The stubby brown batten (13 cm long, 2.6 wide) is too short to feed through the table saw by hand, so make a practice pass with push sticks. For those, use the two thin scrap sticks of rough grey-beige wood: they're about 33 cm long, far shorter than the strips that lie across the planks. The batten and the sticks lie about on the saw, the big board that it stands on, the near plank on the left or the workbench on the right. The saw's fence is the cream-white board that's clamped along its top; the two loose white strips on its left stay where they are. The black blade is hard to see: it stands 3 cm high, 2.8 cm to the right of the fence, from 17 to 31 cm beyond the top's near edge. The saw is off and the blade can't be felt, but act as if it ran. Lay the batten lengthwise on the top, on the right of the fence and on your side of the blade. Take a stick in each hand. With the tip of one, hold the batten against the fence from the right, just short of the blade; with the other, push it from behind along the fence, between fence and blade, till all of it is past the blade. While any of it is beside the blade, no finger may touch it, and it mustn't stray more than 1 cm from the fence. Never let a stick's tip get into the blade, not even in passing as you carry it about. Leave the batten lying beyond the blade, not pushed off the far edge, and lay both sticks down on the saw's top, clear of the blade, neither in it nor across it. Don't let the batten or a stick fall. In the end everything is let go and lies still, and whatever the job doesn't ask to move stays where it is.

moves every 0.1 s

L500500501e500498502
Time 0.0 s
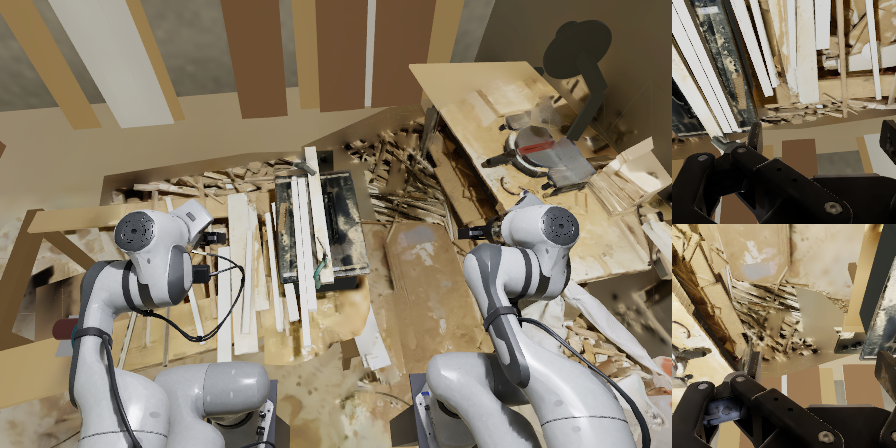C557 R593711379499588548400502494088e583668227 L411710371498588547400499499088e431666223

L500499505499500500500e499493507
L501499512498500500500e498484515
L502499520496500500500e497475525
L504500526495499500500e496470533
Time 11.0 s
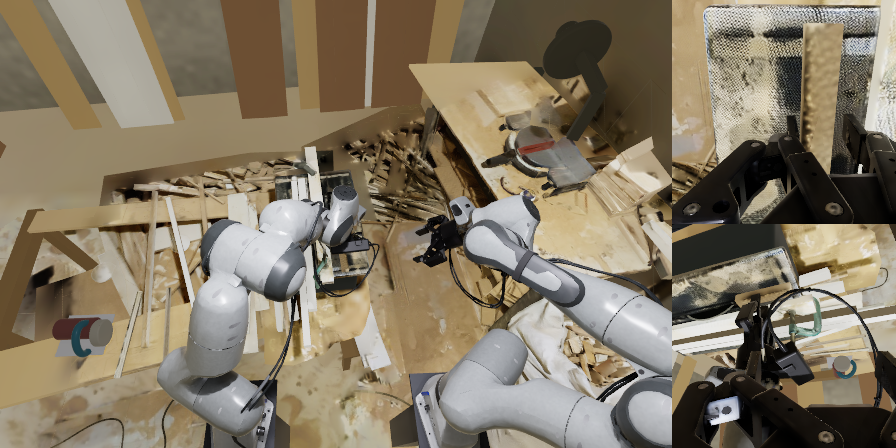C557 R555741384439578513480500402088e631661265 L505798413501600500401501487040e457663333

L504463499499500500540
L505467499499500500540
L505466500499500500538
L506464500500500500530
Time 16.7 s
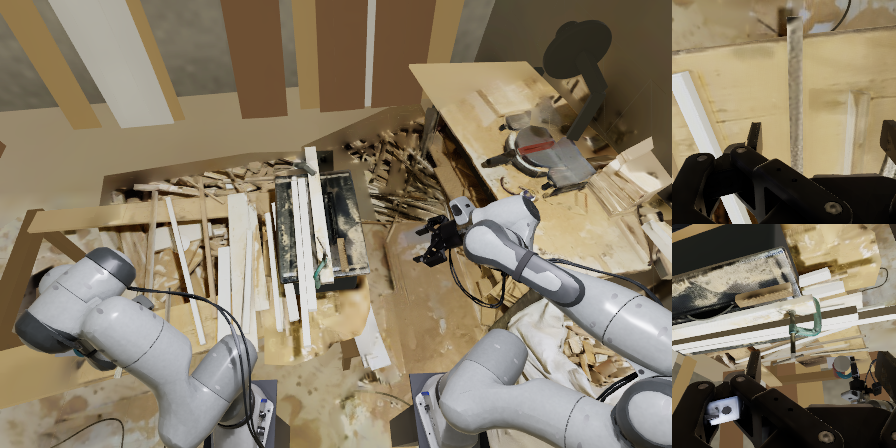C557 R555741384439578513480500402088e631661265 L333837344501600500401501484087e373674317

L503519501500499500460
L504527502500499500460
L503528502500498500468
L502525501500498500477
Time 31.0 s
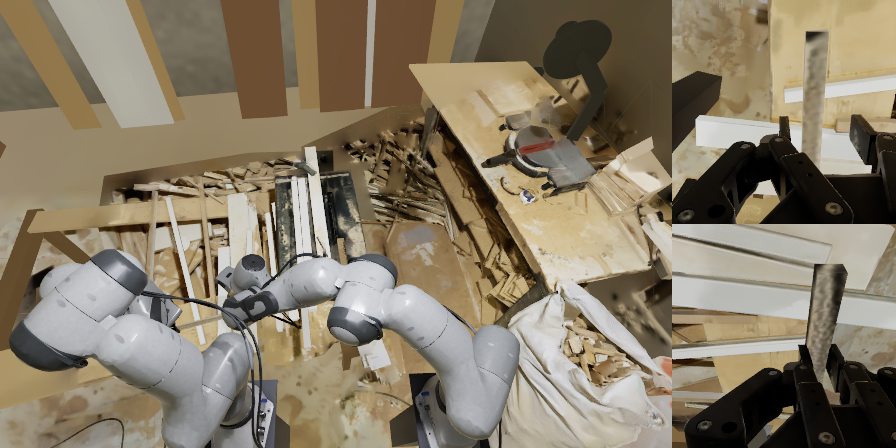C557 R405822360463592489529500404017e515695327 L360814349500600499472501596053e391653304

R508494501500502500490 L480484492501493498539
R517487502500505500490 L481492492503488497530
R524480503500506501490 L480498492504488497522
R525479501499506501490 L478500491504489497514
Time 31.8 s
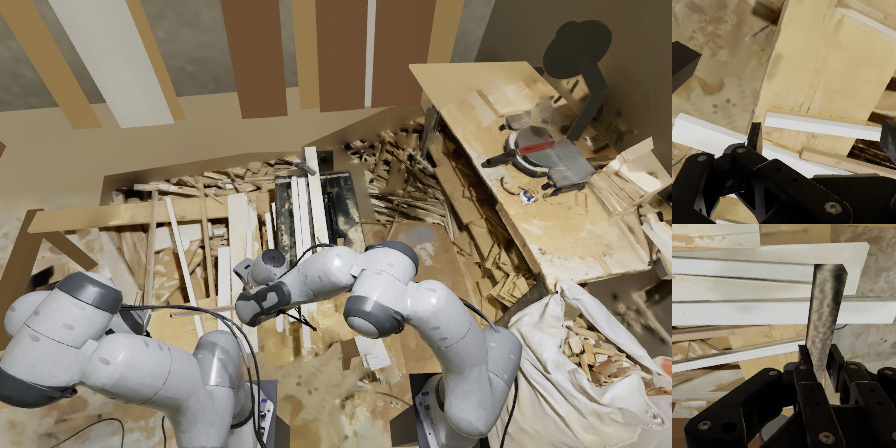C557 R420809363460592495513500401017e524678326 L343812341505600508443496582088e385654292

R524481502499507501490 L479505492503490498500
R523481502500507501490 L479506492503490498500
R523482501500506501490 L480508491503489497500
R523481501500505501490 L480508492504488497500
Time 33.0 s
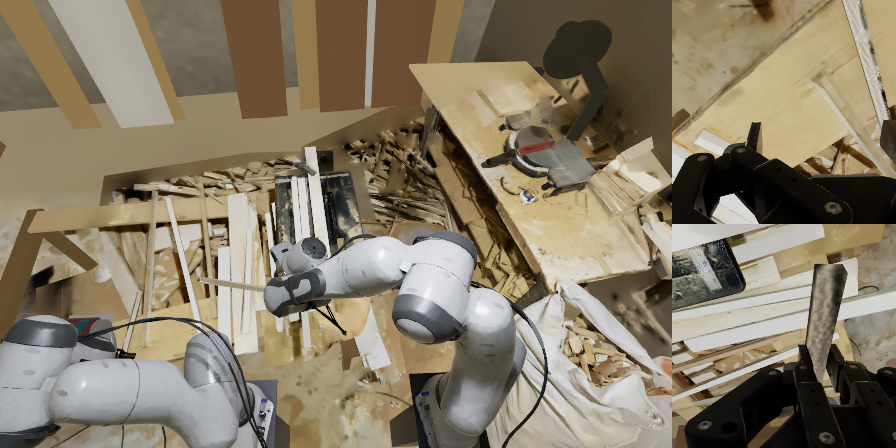C557 R447786369458591505486499401017e544654316 L318824329506597526409495541088e367669277

R523482504500506501490 L481512490503489498500
R523481504500506501490 L481512492504488497500
R522481503500506500490 L481512491504488498500
R522481502500507500490 L481512491504489498500
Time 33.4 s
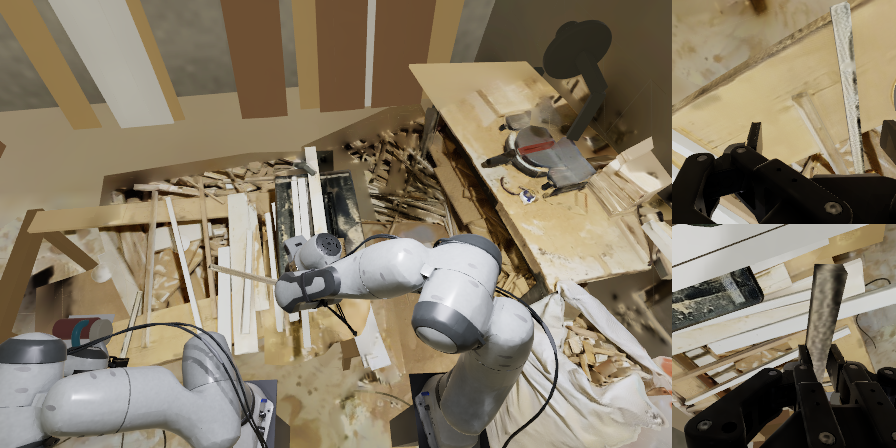C557 R456778371457590509476499403017e552649311 L311830325504595531403496524088e363676271

R522481503500507500490 L481511492503489498500
R523481504500506500490 L481511493503489498500
R523482504499506500490 L481511492503488498500
R523482504499506500490 L481512490503488497500
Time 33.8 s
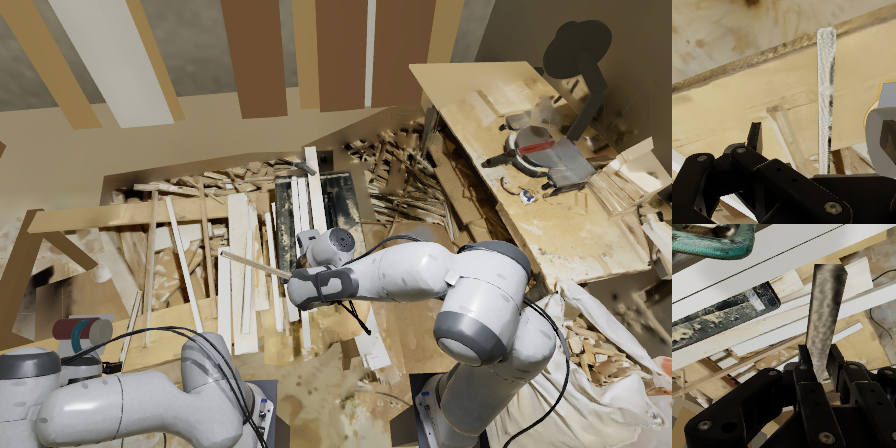C557 R465770373458590513467498406017e560645305 L303835321502593535400499507088e360682267

R523482504500506500490 L482511491503490498500
R523482504500506499490 L483510493503491498500
R523482504500506499490 L491505497502495499500
R523483505500506499490 L497500500
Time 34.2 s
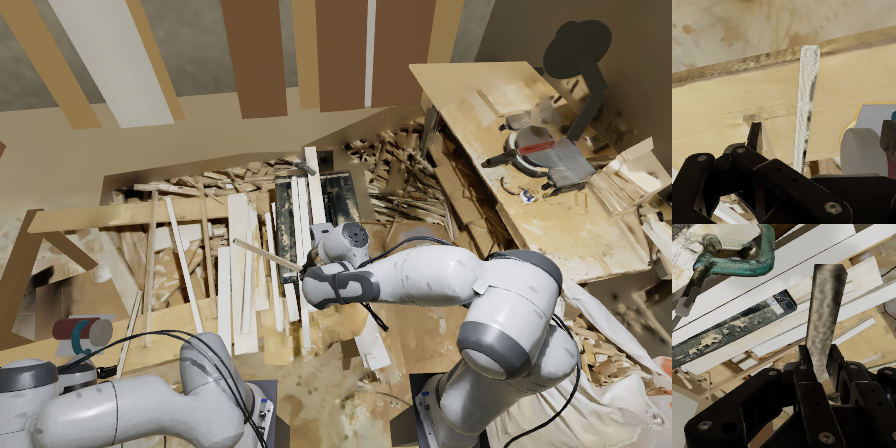C557 R474763376460590517459498409017e568642300 L298839318500592538400501497088e358688264

R515490503500504500490 L500497501
R513492502500503500490 L500497500
R511492503500504500490
R515489504500504499490
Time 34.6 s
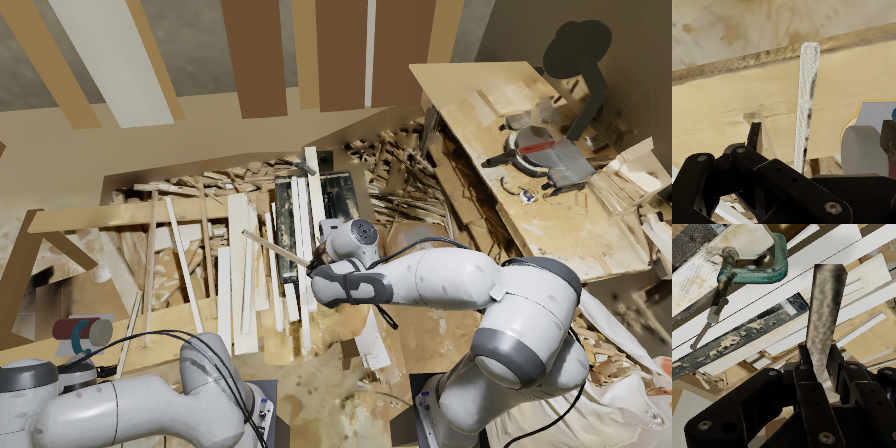C557 R478759377460590519454498411017e572641297 L298838318500592539400501497088e358688264

R511493501
R507495500499502500490
R506496501
R508495501500502500490
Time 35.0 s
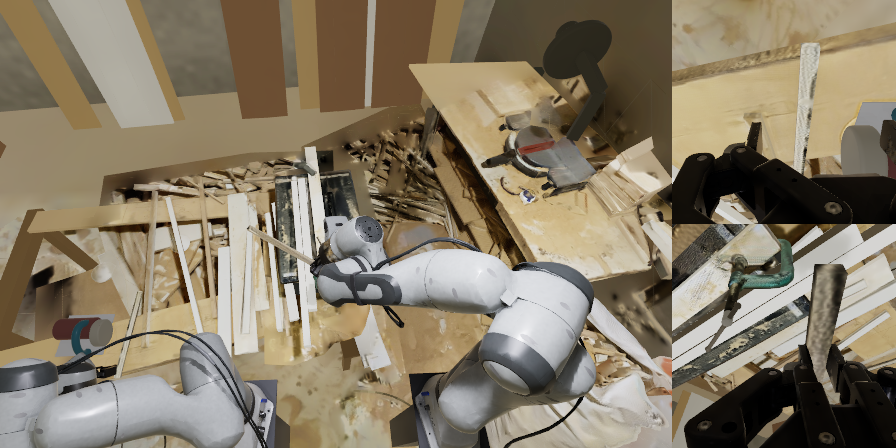C557 R482756378461590520451498413017e575640294 L298838318500592539400501497088e358687264

R508495501
R507496501500502499490
R506496501
R505496501500501500490
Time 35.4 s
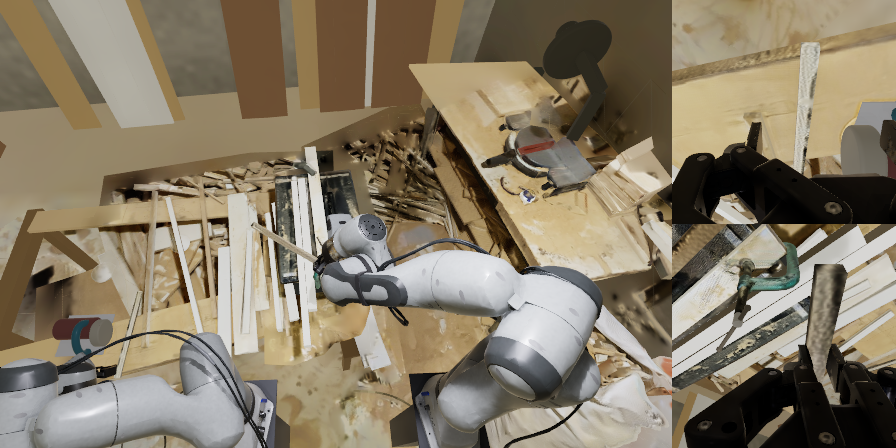C557 R484755379462590521449498414017e577640292 L298838318500592539400501497088e358687264

R503498500
hold
hold
hold
R510496502500503499490 L500509505500500500460
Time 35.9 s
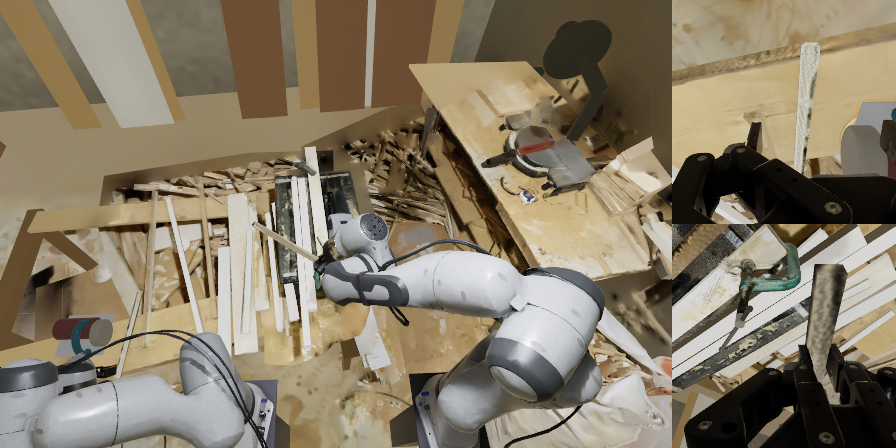C557 R485754379462590521448498415017e578640291 L298838318500592539400501497087e358688264

R519491505500505499490 L500517511500500500460
R527488507500506498490 L498526516500500500461
R526488506499506498490 L496527516500500501470
R526491506499505498490 L496525514499500501480
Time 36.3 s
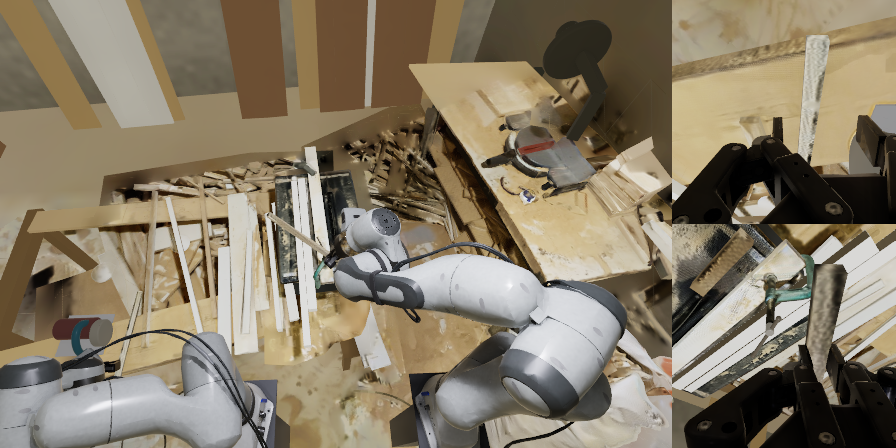C557 R495750382466591523441498419017e583640286 L298847324500592539400501498054e354696267

R526493507499504498490 L497524512499500500488
R528496506499503498490 L498525514
R528498507499503498490 L497526515
R528501506499502498490 L497525512
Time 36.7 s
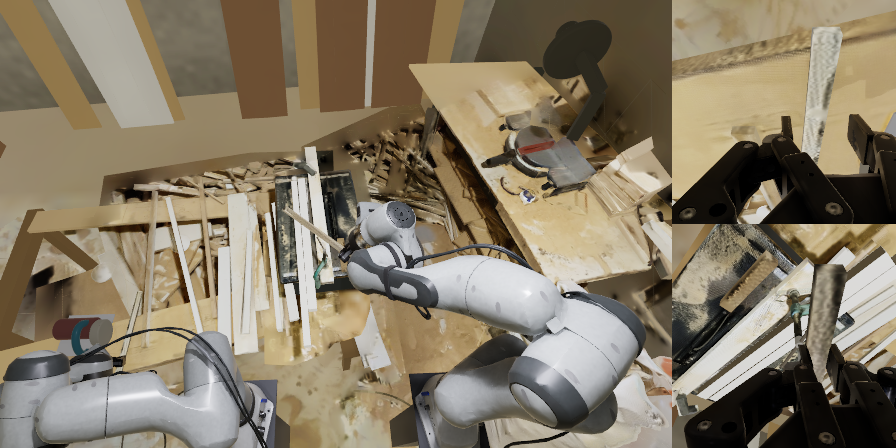C557 R506748385469592524437498422017e586640282 L298856330501592539400502498046e351704272

R528503505499502497490 L497524510
R528505505498501497490 L497519506
R528506505498500497490 L498515503
R527509504 L499508500500500501460
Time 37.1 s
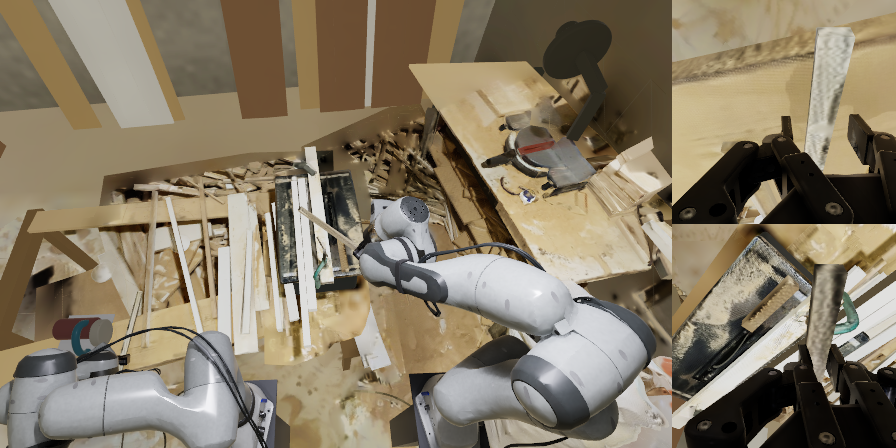C557 R517751387472594521436499423017e588640280 L298863333500592539400502498045e349710274

R527511503499499498490 L499503500500500501460
R526512502499499497490 L500501500500500500460
R526511503499498497490 L500501500500500500466
R525512503499498497490 L500501500500500500475
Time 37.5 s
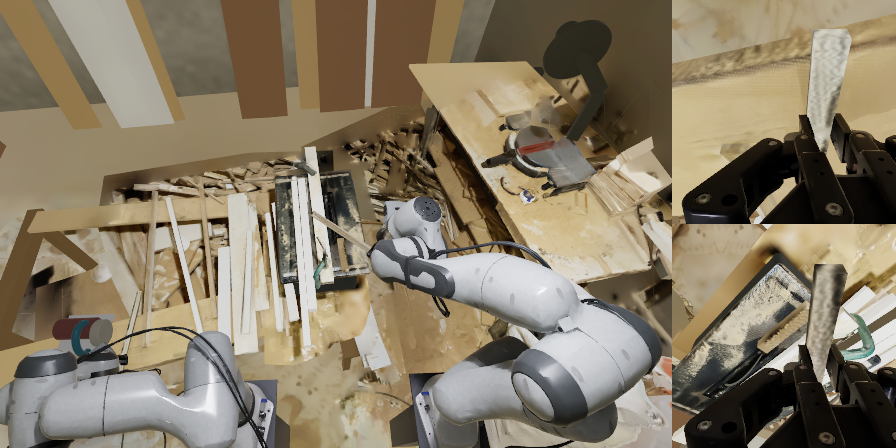C557 R528755388475595519438500422017e589641281 L298863333500592539400501497020e349711274

R525514502498498498490 L499501500500500500481
R525515503498498498490 L499501500500500500481
R525515503499498498490 L500501500500500500481
R525515502499497497490
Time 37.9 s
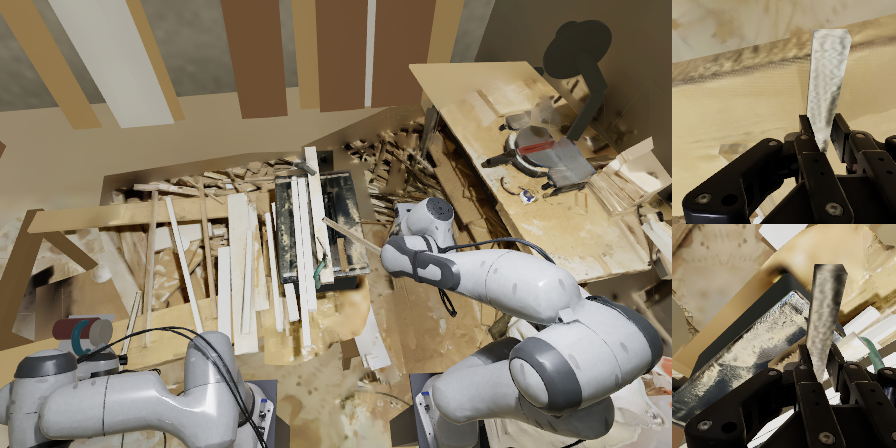C557 R538761389477596517440499420017e589640283 L297863333500592539400501497020e349711274

R525516501499497497490
R525516502499497497490
R524516502499497498490
R524516501499498498490
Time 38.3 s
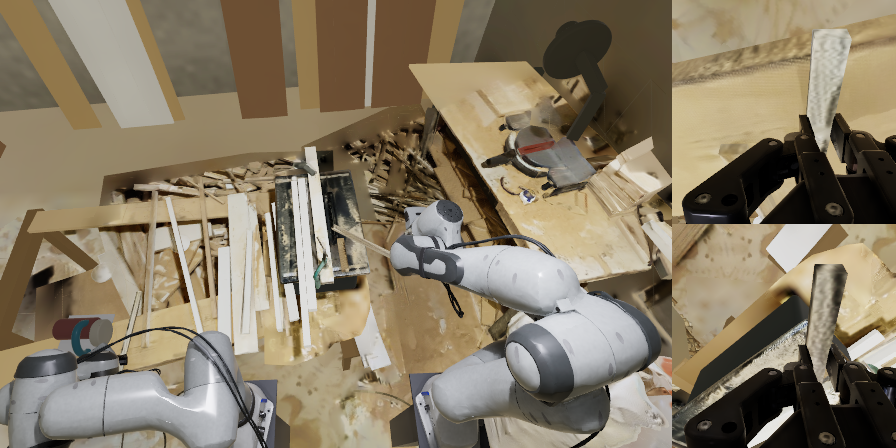C557 R548768389479597514443500418017e589640286 L297863333500592539400501497020e349711274

R524516501499498498490
R524516501499497498490
R524517501499497498490
R525516501499497498490 L500492500
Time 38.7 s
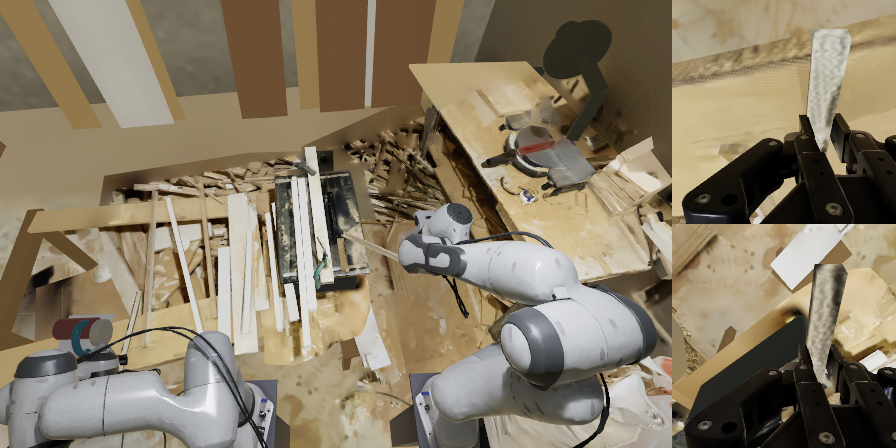C557 R557774389481598511447500415017e588640290 L297863333500592539400501497020e349710274

R525516500499496497490 L500484500
R521514500500496498490 L500475500
R517512501500497498490 L499473499
R513509501 L500478499
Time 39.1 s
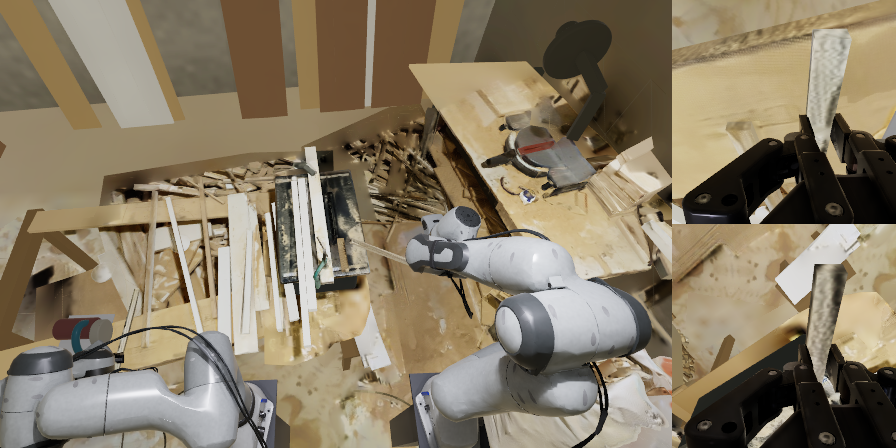C557 R565779389483598510451500413017e588640294 L298855333500592539400501498020e351704274

R509507501 L500484499
R508506501500499499490 L499488500
R508506501 L499489500
R508506501499499499490 L499490500
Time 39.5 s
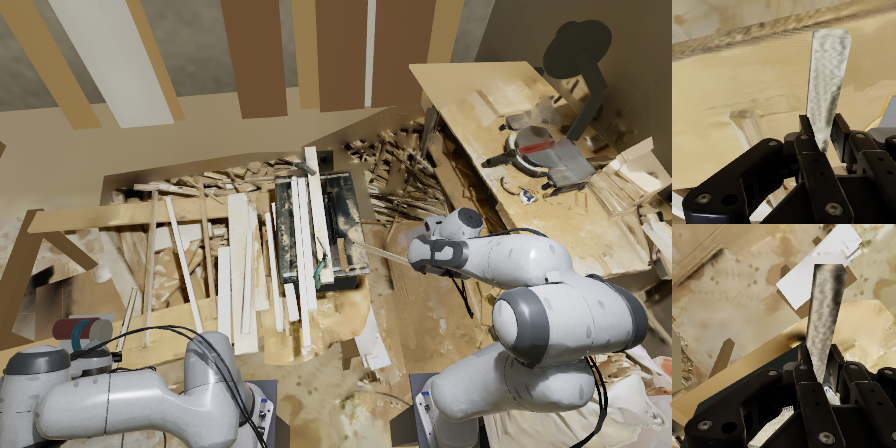C557 R568782389484598509452500412017e587640296 L298852333500592539400501498020e351701273

R508505501 L499491500
R506504501499499499490 L499491500
R506504501 L498491500
R506504501 L499492499
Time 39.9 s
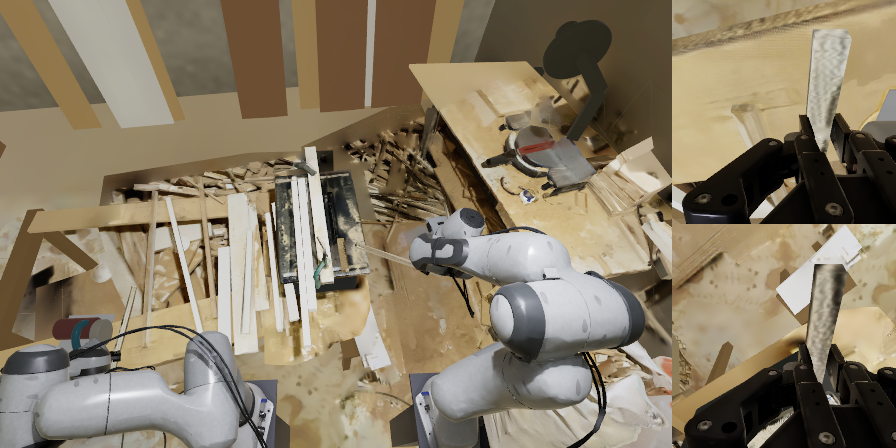C557 R571783389484598508453500412017e587640298 L298849333500592539400501498020e352699273

R504502501 L499495499
L499497500
L498497500
L498497500
L498497500
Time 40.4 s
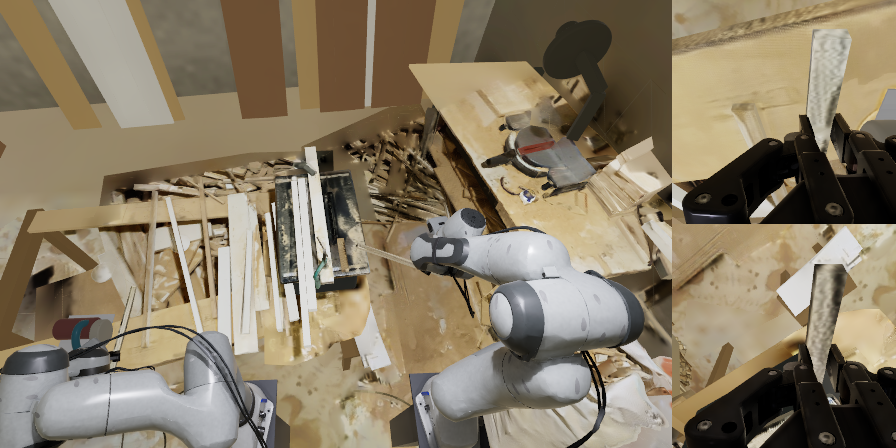C557 R571783389485598508453500412017e587640298 L298849333500592539400501498020e352698273

L499497500
hold
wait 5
L501499501e500498502
L504496503498502499490e501494507
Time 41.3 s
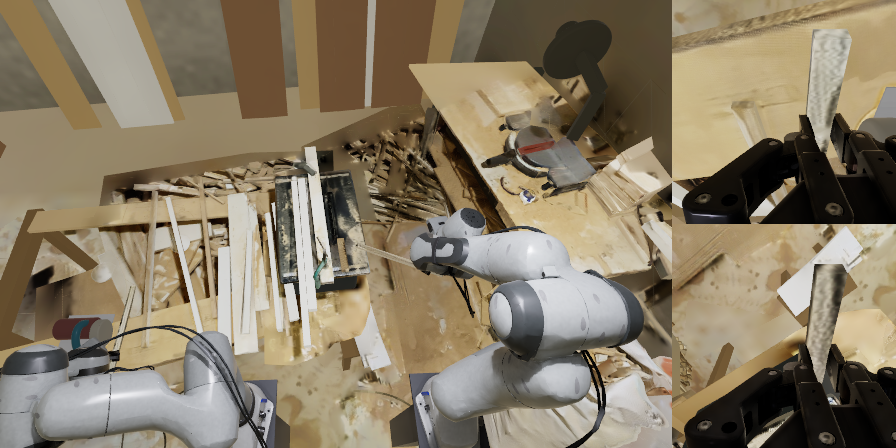C557 R571783389485598508453500412017e587640299 L298848333501592539400501498020e353697274

L509491507496503498490e503486516
L513486510493505497490e506478525
L516482512491506497490e510472533
L519477512489506497490e515467537
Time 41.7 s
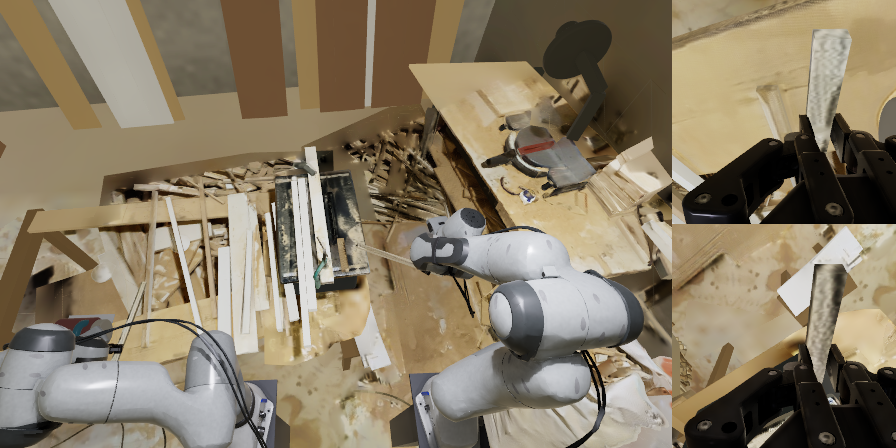C557 R571783389485598508453500412017e587640299 L304842338507595530400506505020e356688283

L521471512488505498490e521463539
L523464513487505498490e528458540
L524457513485505499490e536456540
L525451513484504501490e545455538
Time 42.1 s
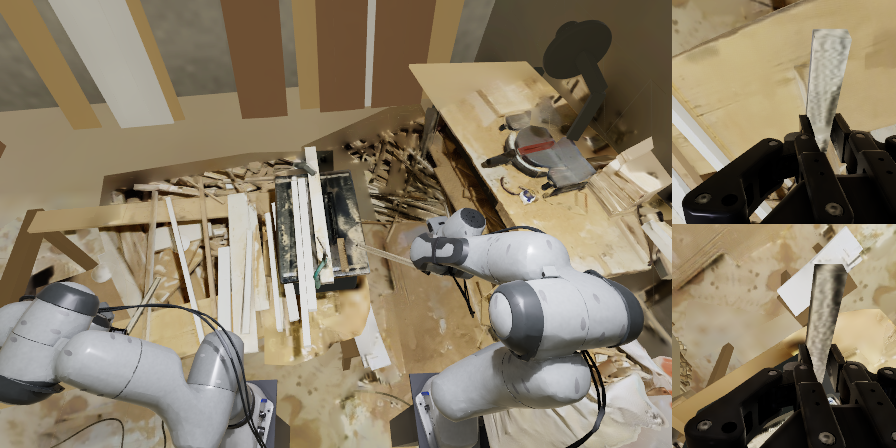C557 R571783389485598508453500412017e587640299 L313826344512599511401510511020e368671298

L528445513484502503490e553454532
L532441513486500504490e559455523
L534437513487499505490e564458513
L538435512489498506490e566461501
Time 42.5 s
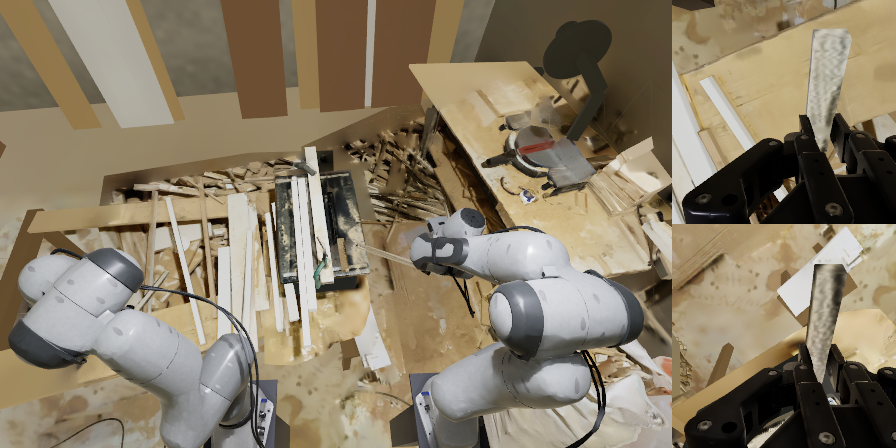C557 R571783389485598508453500412017e587640299 L327800350506599491401507510020e391654306

L543435511490497507490e566465488
L548437509493496507490e563470475
L551441505495495507490e556476463
L555447502497494505490e547483453
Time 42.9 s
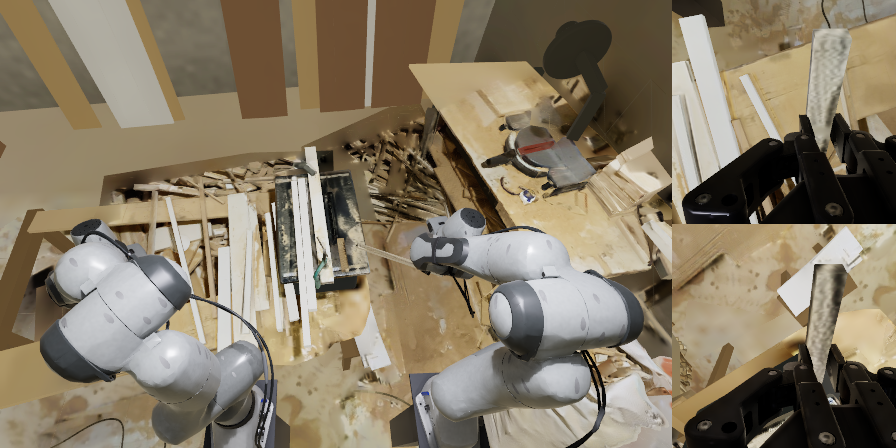C557 R571783389485598508453500412017e587640299 L347775354498598481400498503020e416642295

L556455497498495504490e536490446
L557463495499495502490e523496440
L557470491500496501490e512502438
L555477488500497500490e500507438
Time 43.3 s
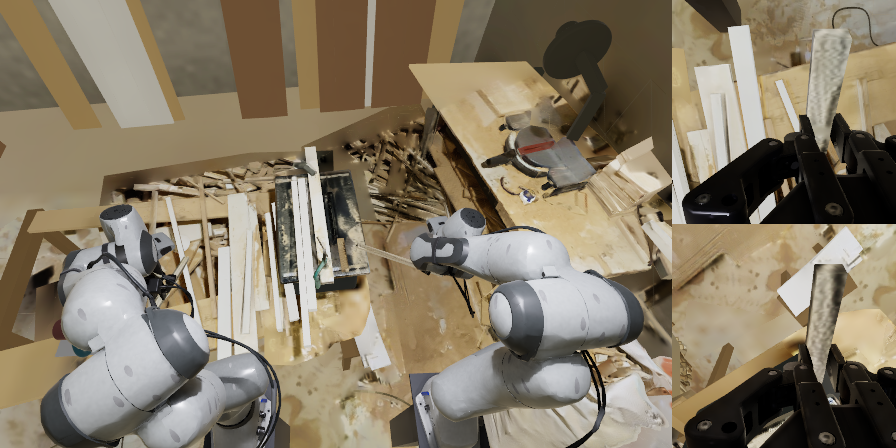C557 R571783389485598508453500412017e587640299 L370760351496598479400496496020e425641272

L552484487501498499490e490512441
L549490486500498498490e481516447
L545494485500499497490e476518455
L540497485499500497490e472519462
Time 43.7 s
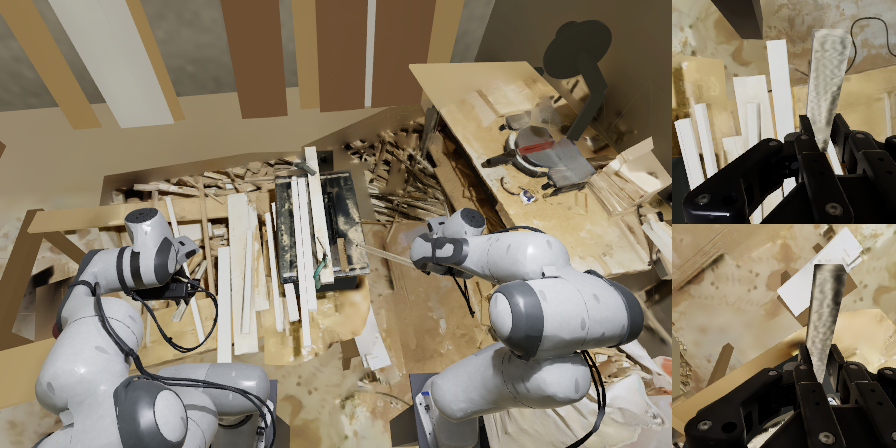C557 R571783389485598508453500412017e587640299 L390756345499598478400498494020e419647252

L535500487500501497490e471520469
L529501489499501497490e472518477
L523501491499501497490e476515484
L516501493e482511490
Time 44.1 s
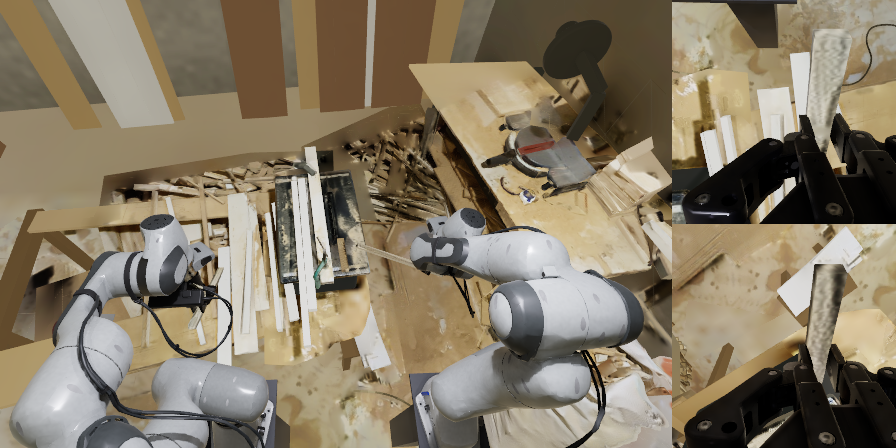C557 R571783389485598508453500412017e587640299 L401756341502597477400501495020e411653243

L510501497e489507494
L504500500e495503497
L501499502
L501499502
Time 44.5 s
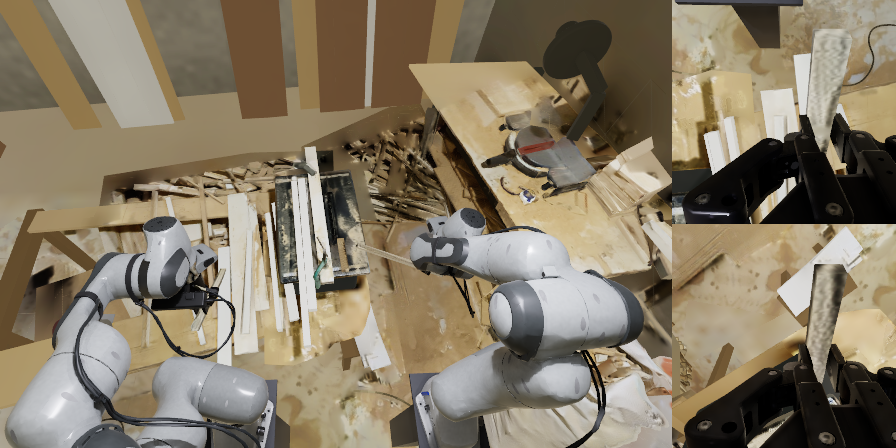C557 R571783389485598508453500412017e587640299 L403757340503597477400501495020e408655241

L501500501
hold
hold
hold
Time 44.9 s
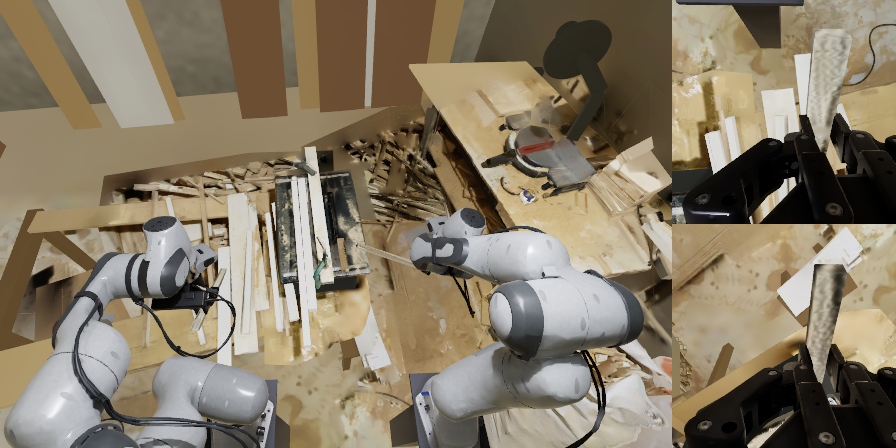C557 R571783389485598508453500412017e587640299 L403757340503597477400502495020e408655241

L511492499
L522485497498500499490
L536475493497499500490
L541472492497499500490
